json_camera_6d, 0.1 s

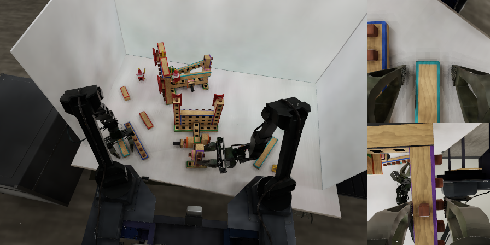R 69 142 920, -97 12 22, -1 84 -54, 43. L -280 145 1044, 23 81 53, -88 41 -24, 61. Camera 996, 1 -50 -87
{"right": {"position": [0.069, 0.142, 0.920], "rotation": [0.252, 0.523, 0.814, -0.014, 0.843, -0.538], "gripper": 0.043}, "left": {"position": [-0.280, 0.145, 1.044], "rotation": [0.413, 0.412, -0.812, -0.881, 0.408, -0.241], "gripper": 0.061}}

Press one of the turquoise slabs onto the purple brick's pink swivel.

{"right": {"position": [0.071, 0.147, 0.920], "rotation": [0.261, 0.543, 0.798, -0.023, 0.830, -0.557], "gripper": 0.000}, "left": {"position": [-0.278, 0.144, 1.044], "rotation": [0.393, 0.417, -0.819, -0.891, 0.394, -0.227], "gripper": 0.061}}
